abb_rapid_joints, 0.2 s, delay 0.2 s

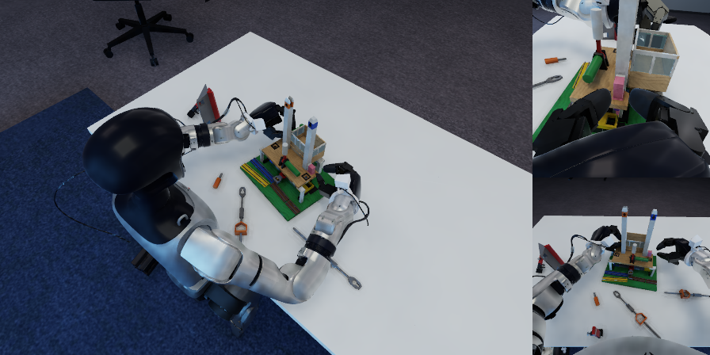R joints -28 -41 14 8 25 25 12, 372 -124 101, 8 96 -26, 100 -6 8, 19, tips -12 71 128, -12 97 125, -49 43 59. L joints -50 29 -50 28 -7 4 25, 431 32 104, 32 -76 -56, 80 -9 59, 9, tips 5 74 124, 6 90 130, 46 40 57. Camera -106 -358 794, 43 39 -81, 67 -74 0
T_ROB_R: MoveAbsJ [-27.7,-41.5,13.7,8.3,25.0,24.5,12.1], vmax, fine, tool0;
T_ROB_R: g_MoveTo 18.8;
T_ROB_R: Set_thumb [-12.2,70.6,128.0];
T_ROB_R: Set_index [-12.4,97.4,125.3];
T_ROB_R: Set_middle [-49.1,43.0,59.4];
T_ROB_L: MoveAbsJ [-50.2,29.1,-50.0,27.9,-6.7,4.1,24.6], vmax, fine, tool0;
T_ROB_L: g_MoveTo 9.2;
T_ROB_L: Set_thumb [4.9,73.7,123.7];
T_ROB_L: Set_index [6.3,89.8,129.7];
T_ROB_L: Set_middle [45.7,40.0,57.4];

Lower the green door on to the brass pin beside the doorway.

T_ROB_R: g_MoveTo 24.2;
T_ROB_R: Set_index [-12.3,97.1,125.2];
T_ROB_L: MoveAbsJ [-48.6,28.9,-49.9,19.4,-6.3,16.0,29.8], vmax, fine, tool0;
T_ROB_L: g_MoveTo 0.0;
T_ROB_L: Set_index [6.3,90.1,129.8];
